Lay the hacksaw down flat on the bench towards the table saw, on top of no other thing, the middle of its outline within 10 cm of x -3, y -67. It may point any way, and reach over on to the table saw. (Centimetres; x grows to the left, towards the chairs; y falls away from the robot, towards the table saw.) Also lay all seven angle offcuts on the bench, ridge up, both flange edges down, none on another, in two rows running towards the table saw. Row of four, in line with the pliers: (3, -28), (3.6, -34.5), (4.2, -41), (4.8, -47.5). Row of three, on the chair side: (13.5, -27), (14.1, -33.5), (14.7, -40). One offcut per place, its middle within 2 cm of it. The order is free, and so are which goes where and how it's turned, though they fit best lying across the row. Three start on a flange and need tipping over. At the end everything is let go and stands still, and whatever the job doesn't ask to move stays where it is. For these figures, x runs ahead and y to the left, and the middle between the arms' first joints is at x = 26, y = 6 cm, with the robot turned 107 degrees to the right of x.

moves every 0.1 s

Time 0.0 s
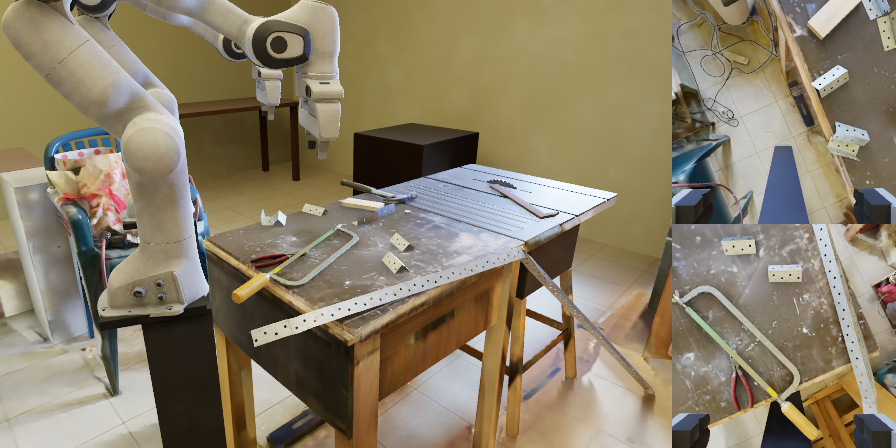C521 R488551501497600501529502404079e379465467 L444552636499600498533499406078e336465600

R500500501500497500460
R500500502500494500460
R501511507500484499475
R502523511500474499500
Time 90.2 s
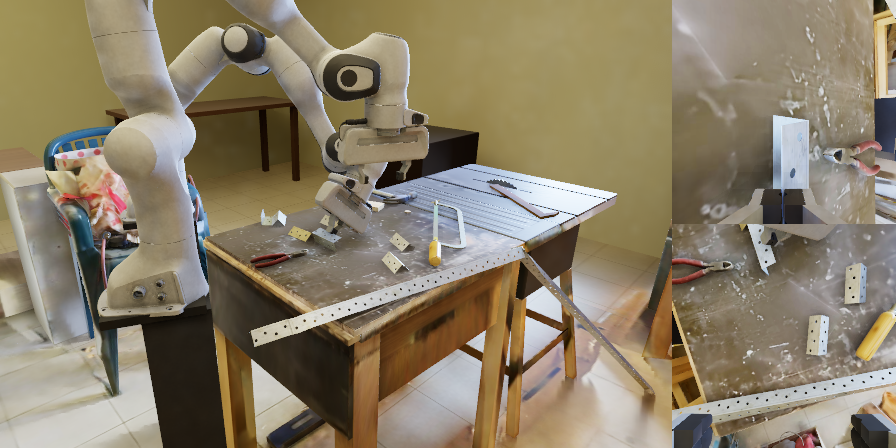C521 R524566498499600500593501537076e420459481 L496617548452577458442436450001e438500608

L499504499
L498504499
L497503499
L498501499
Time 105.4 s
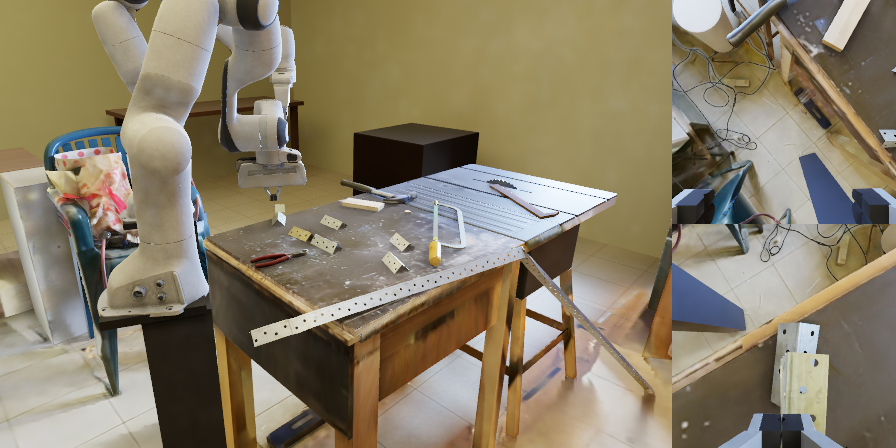C521 R455607587500600499598500521001e445473508 L455556663501600500505500400076e356459612

R549499463497487513500
R547500467496486519500
R548500469492484527500
R556500467489481535500
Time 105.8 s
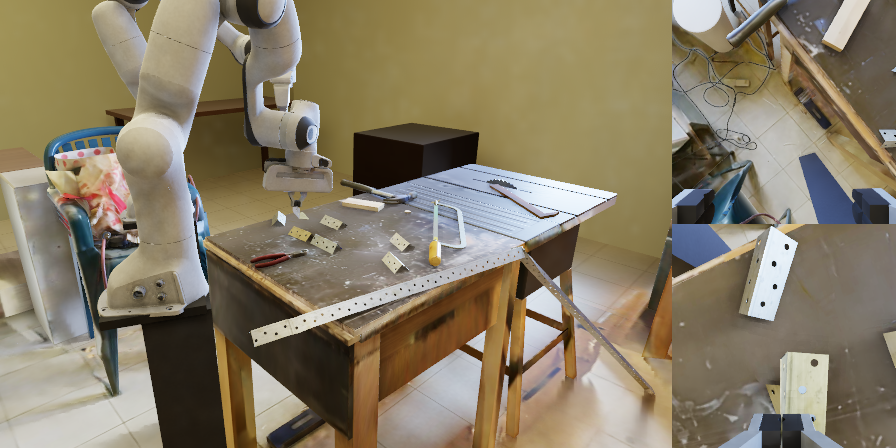C521 R473606571486598487591518537001e452473499 L455556663501600500505500400076e356459612

R567501468487481540500
R572505471486481542500
R567511477486484541500
R562516481486486538500
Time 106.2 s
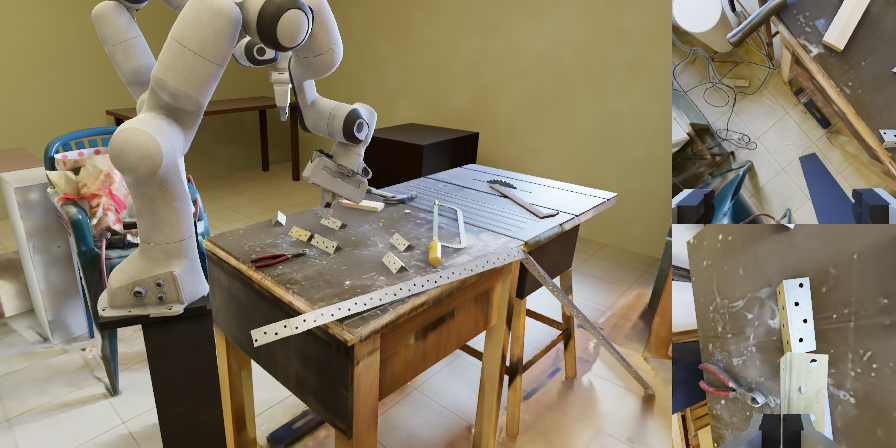C521 R492602556462586465573551546001e464481494 L455556663501600500505500400076e356459612

R543523493490490527500
R528529502494493517500
R512533510497495510500
R504532511499496506500
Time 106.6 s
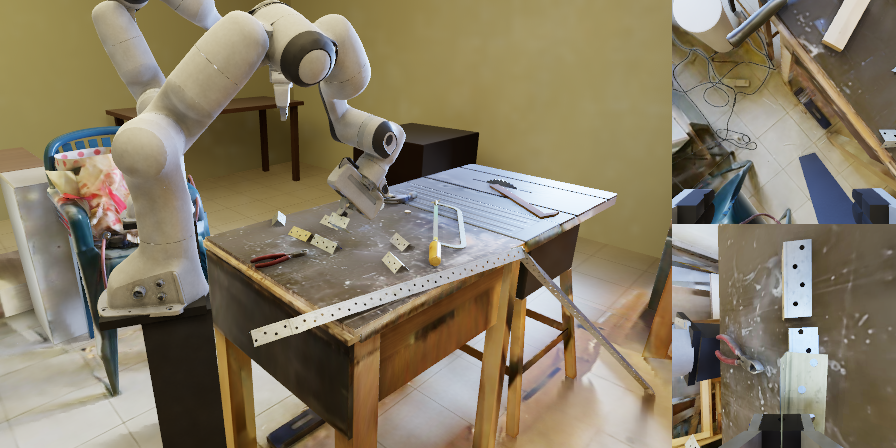C521 R502606551447572455556569545001e476495497 L455556663501600500505500400076e356459612

R502528510499497504500
R503526508500498503500
R504520507
R505517507
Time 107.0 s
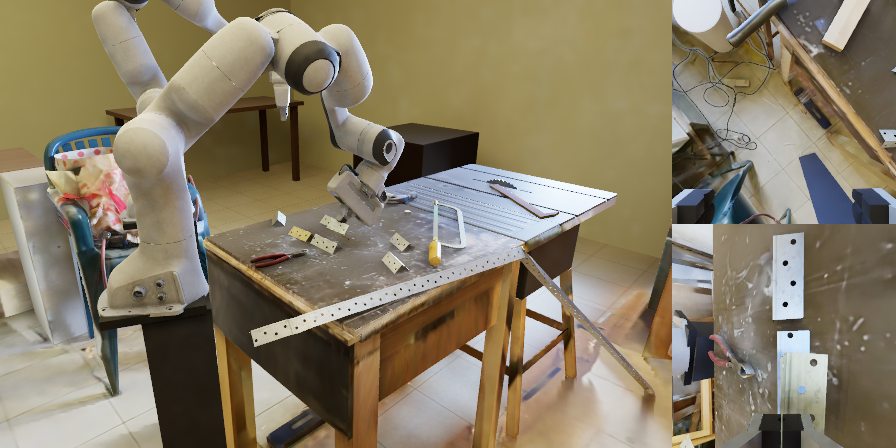C521 R502611552447571454554571545001e478499499 L455556663501600500505500400076e356459612

R505514507
R504513507
R504512507
R503512507
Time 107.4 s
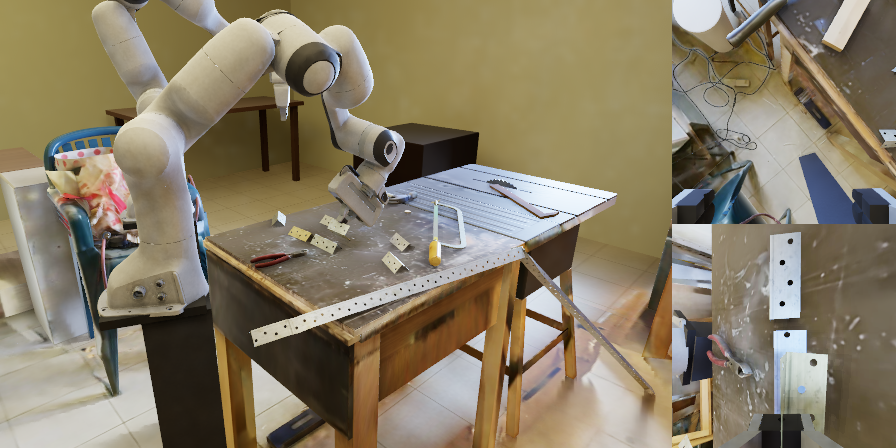C521 R502612553447571454554571546001e478500499 L455556663501600500505500400076e356459612

R503512506
R502509504
R501505502
hold
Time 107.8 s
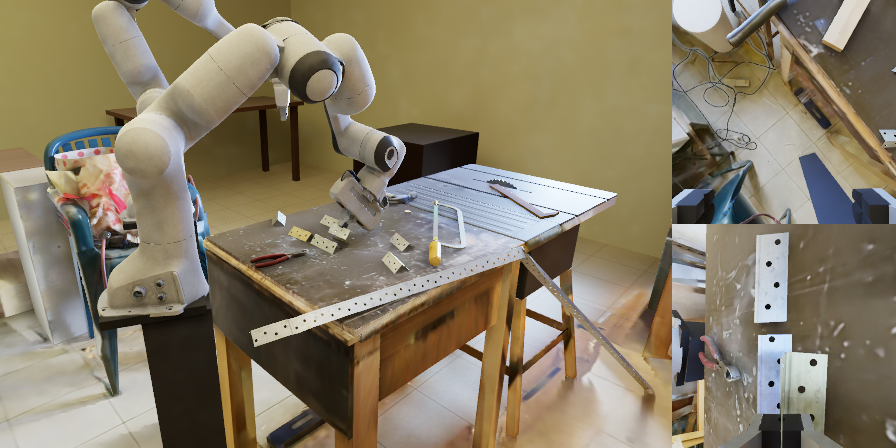C521 R503616554446570454553571547001e480503501 L455556663501600500505500400076e356459612

R500497499
R500496499
R499497499
R499497499
R499497499
R499497499
R499497499
R499497499
R499497499
R499497499
R499497499
R499497499
R499498499
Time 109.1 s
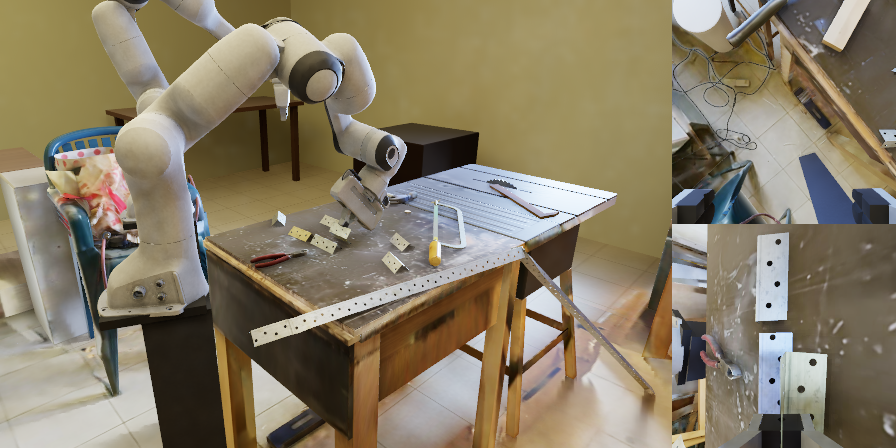C521 R503615554446570454553571546001e480503501 L455556663501600500505500400076e356459612

R498499499
R498500499
R497501499
R498501500
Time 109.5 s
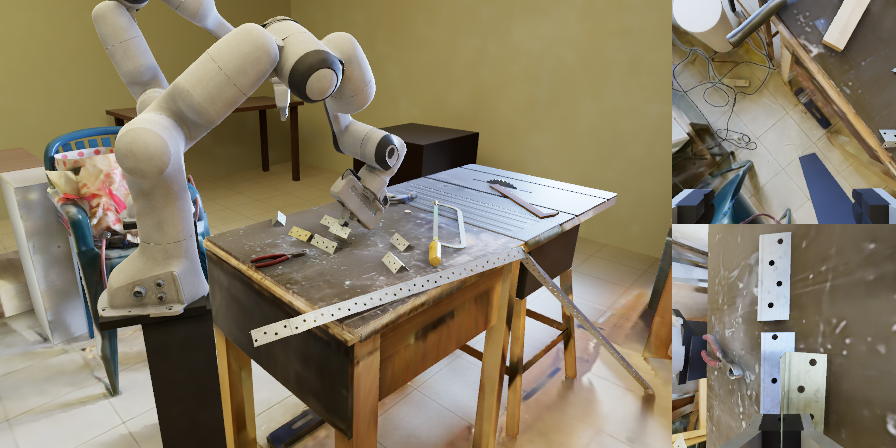C521 R503615554446570453553571546001e479503501 L455556663501600500505500400076e356459612

hold
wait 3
R500505500
R500509500
R500515501
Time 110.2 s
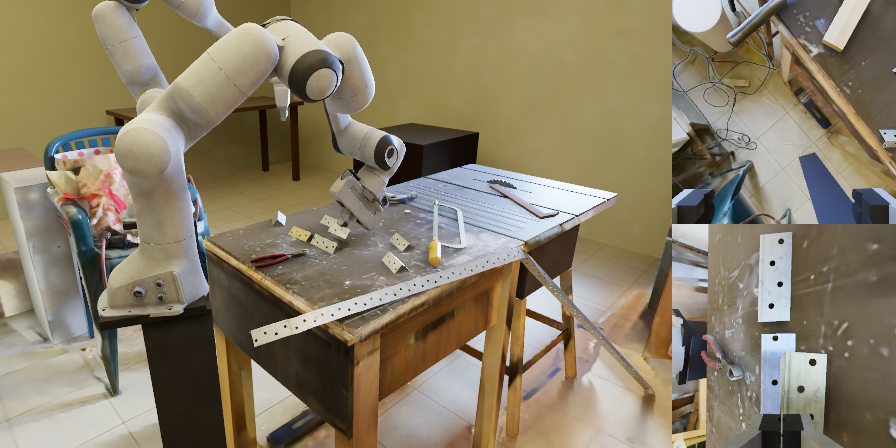C521 R503615554446570453553571547001e479503501 L455556663501600500505500400076e356459612

R501520501501501499500
R503523501
R504525502
R505526503
R506528504
R507528505
R508528506
R509528507500501499500
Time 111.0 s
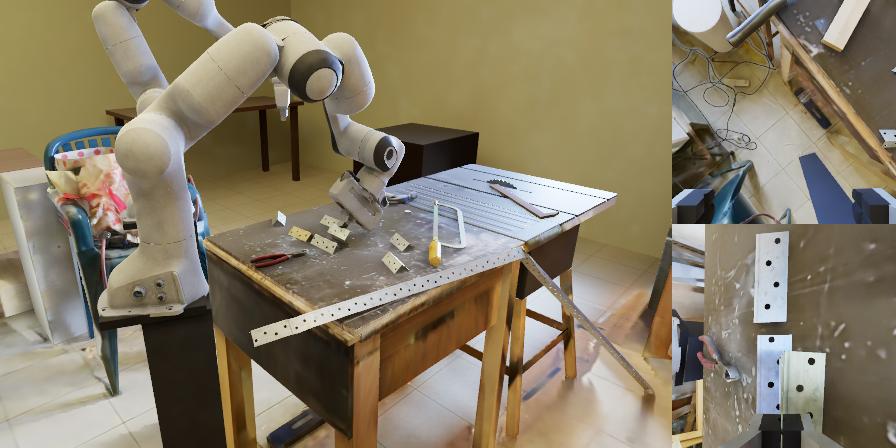C521 R503616554447571454553571547001e479503501 L455556663501600500505500400076e356459612

R510528507
R511527508501501498500
R511527508
R511525509502501498500
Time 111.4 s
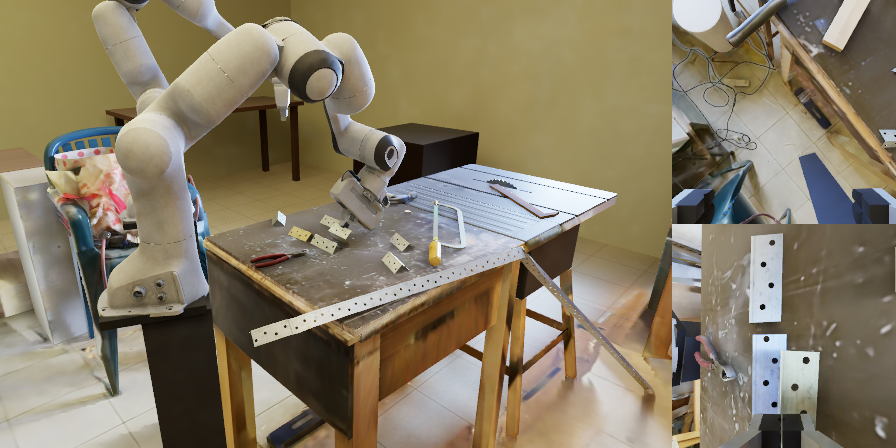C521 R504616555447572455554570547001e479503501 L455556663501600500505500400076e356459612

R511524509502500498500
R511522509502500497500
R511519509503500496500
R511517508503500496500
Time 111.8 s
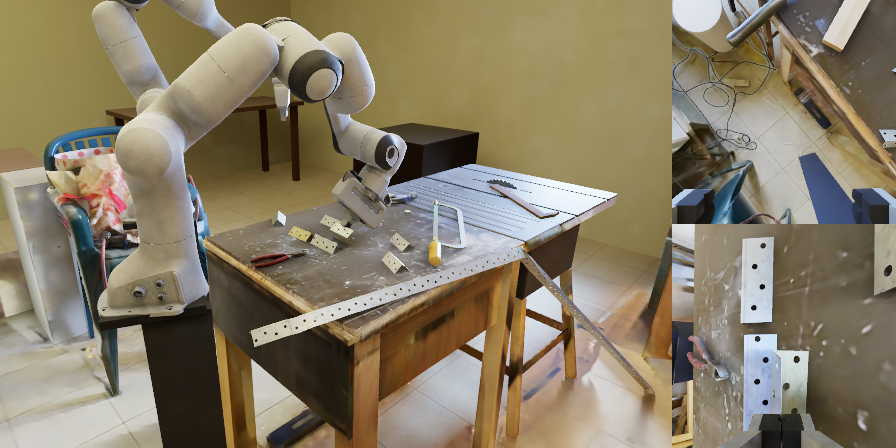C521 R506616557449574457556567549001e479503501 L455556663501600500505500400076e356459612

R510513508503500496500
R508511506503500496500
R507508505503500496500
R505508503502500497500
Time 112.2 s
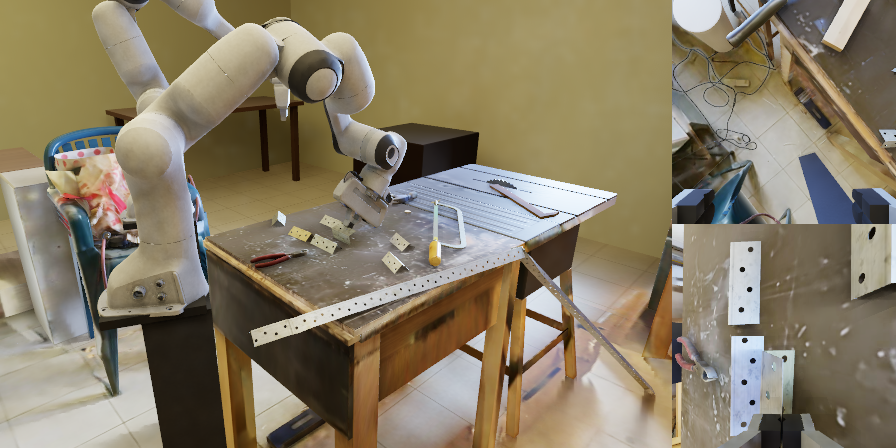C521 R507617558451577459558564551001e479503501 L455556663501600500505500400076e356459612

R504507501
R503506499
R502506499
R502506499
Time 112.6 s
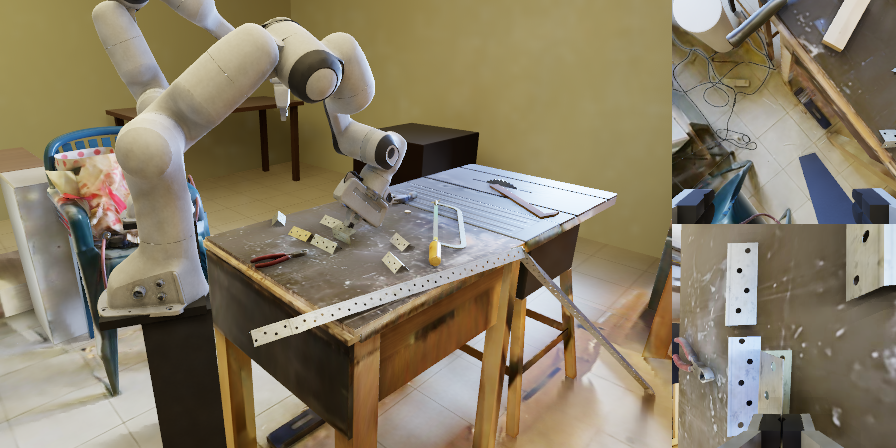C521 R507617559452578460559563551001e479503501 L455556663501600500505500400076e356459612

R502506499
R502506499
R501505498
R501504499
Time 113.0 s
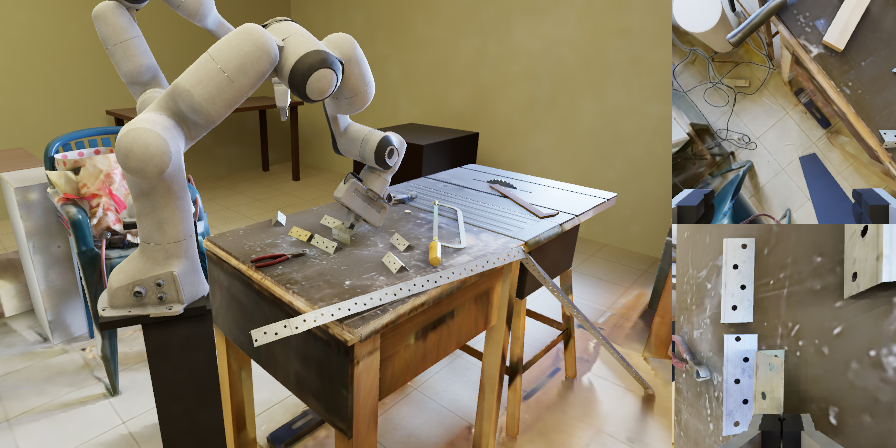C521 R508618558453578459559562552001e479503501 L455556663501600500505500400076e356459612

R501503499
R501502500
R501502501
R500501502
R500501502
R500501502
R500501502
R500501502
R500501502
R500501502
R501500502
R501500502
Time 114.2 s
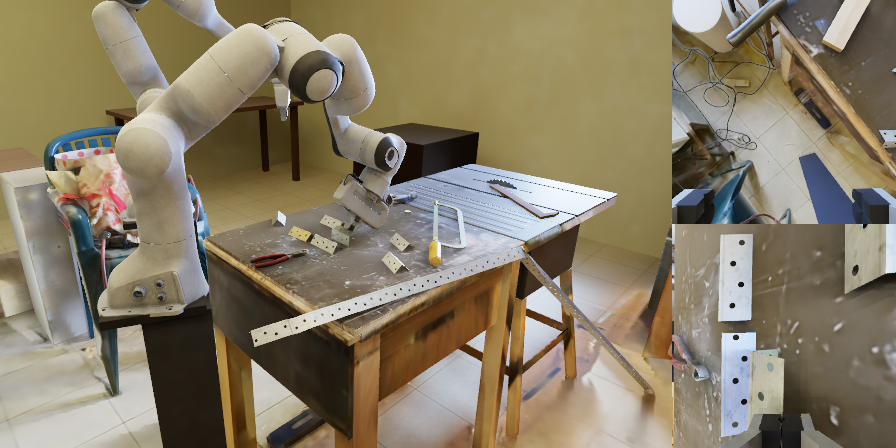C521 R508619558453578459559562551001e480503501 L455556663501600500505500400076e356459612

R501500502
hold
hold
hold
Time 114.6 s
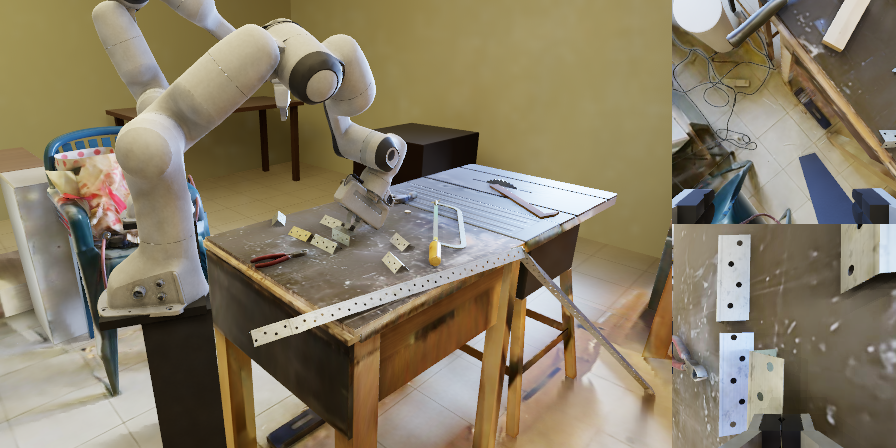C521 R508619558453578460559562551001e480504501 L455556663501600500505500400076e356459612

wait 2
R502497503501500499516
R506495506502500497516
R507494507504500495515
R508494506505499493500
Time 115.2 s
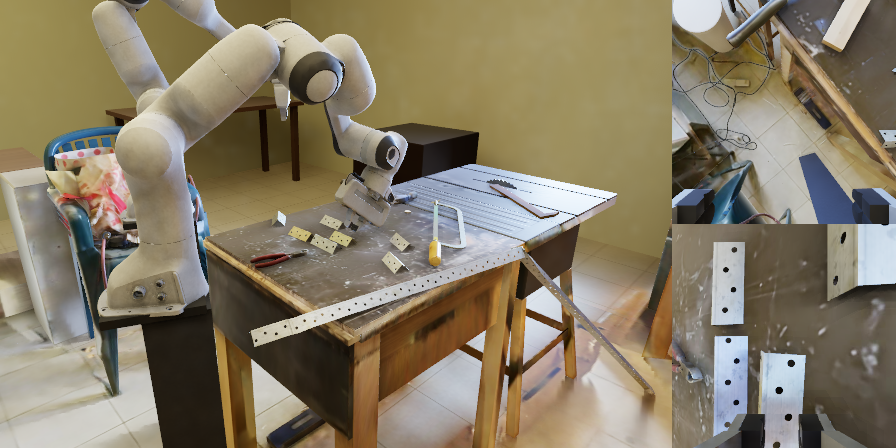C521 R510619561454580462561559553017e480503501 L455556663501600500505500400076e356459612

R506493503507499491500
R505490500507499490500
R501485495508499489500
R498480490507499489500
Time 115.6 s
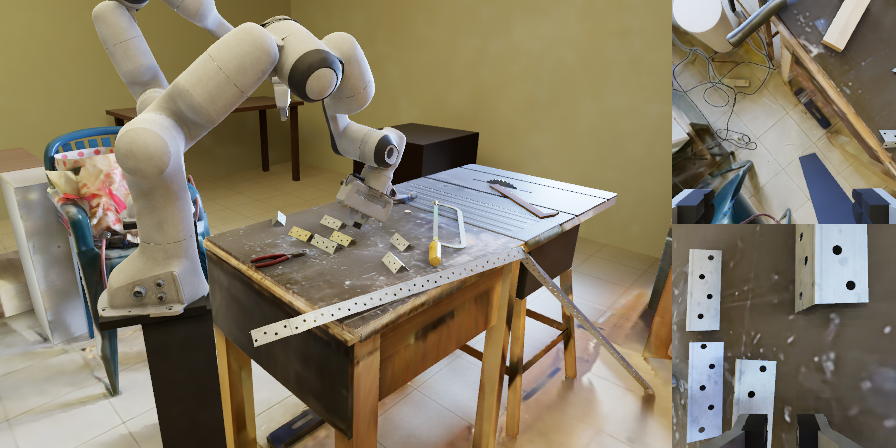C521 R512619565461587469565550557015e479501500 L455556663501600500505500400076e356459612

R496476487509499486500
R495475486511499483500
R493477481513499480533
R490480475513499480533
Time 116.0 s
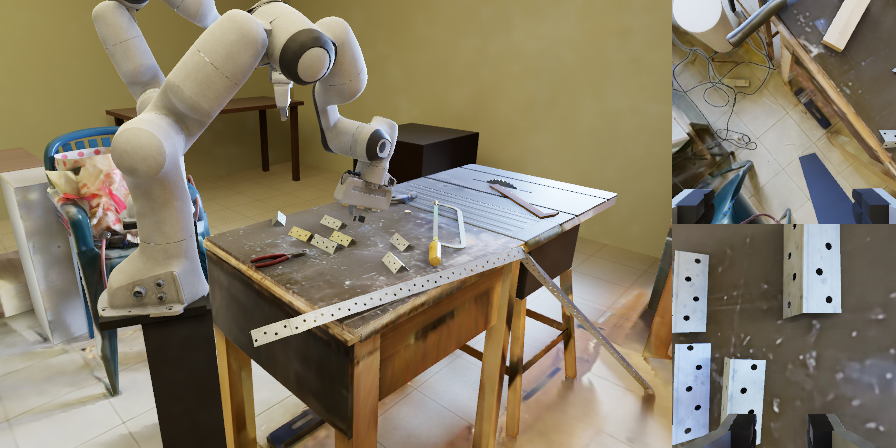C521 R514615566475595482572531562038e475493495 L455556663501600500505500400076e356459612

R489484474509499485521
R488488472506499488500
R489490474505500489500
R490492476506500489500
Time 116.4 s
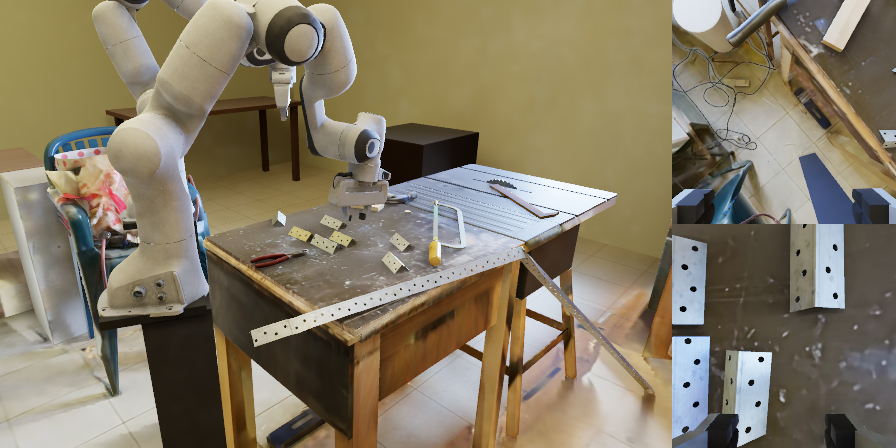C521 R512613563486599492574516565047e470486491 L455556663501600500505500400076e356459612

R490493476506500489500
R492493477503500492500
R493492477503500491500
R495492478504500490500
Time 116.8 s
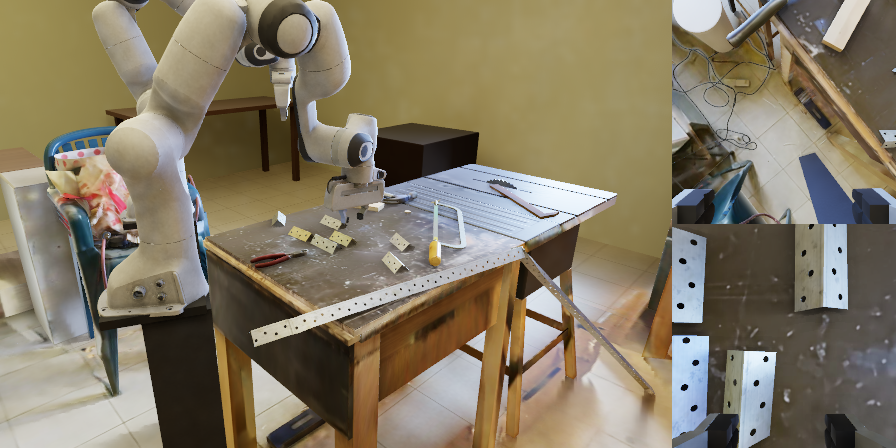C521 R511613561492600498575507566047e468483489 L455556663501600500505500400076e356459612

R496493480503500491500
R496493479500501494500
R497493481499501496500
R498493483498501497500
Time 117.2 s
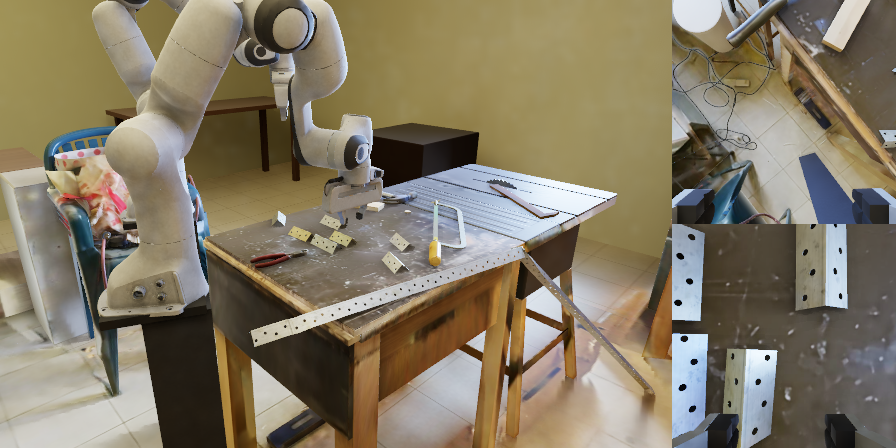C521 R511613561497600502575501566047e467482489 L455556663501600500505500400076e356459612

R498493483498501497500
R498494483498501497500
R498494485498500497500
R499494489
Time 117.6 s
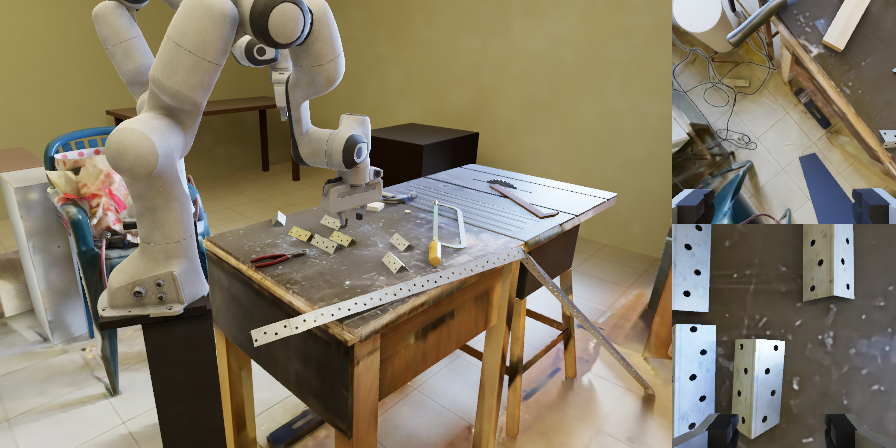C521 R510612557499600500576501565047e465480489 L455556663501600500505500400076e356459612

R499495494
R500498499
hold
R501502502
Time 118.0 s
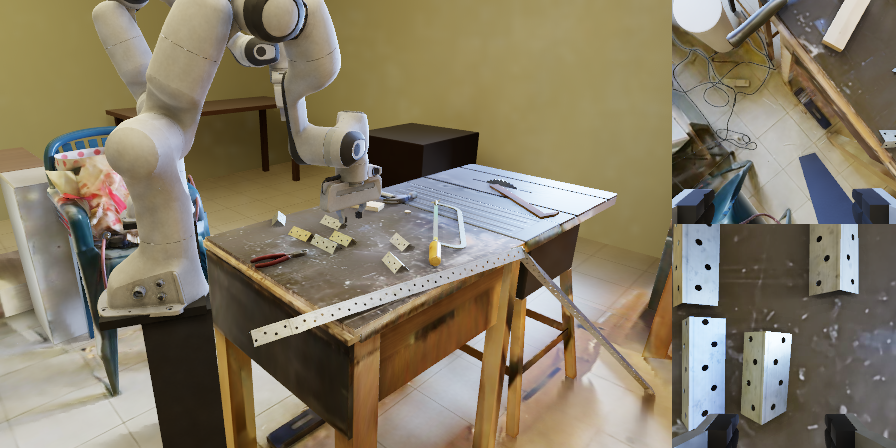C521 R510611556500600499575500566047e463478488 L455556663501600500505500400076e356459612

R501503503
R501503503
R501503503
R501503503
R501503503
R501503503
R501503503
R501503503
R501503503
R501502503
R501501502
hold
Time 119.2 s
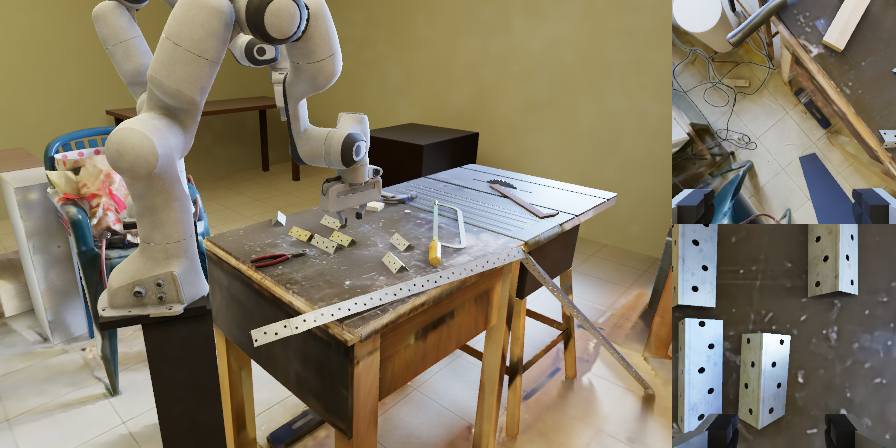C521 R510611556500600500576500565047e463479488 L455556663501600500505500400076e356459612

hold
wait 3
R503499494500502500500
R507499489500503500500
R520499468500509500500
